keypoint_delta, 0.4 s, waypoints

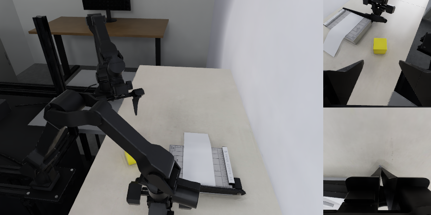R -1 630 396, 4 94 33, -100 1 10, 0. L -145 507 682, 25 78 -57, -92 0 -40, 86. Camera 645, 0 57 82, 100 0 0

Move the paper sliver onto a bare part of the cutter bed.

R500497501503504486494504487 L500500500495500498504500501
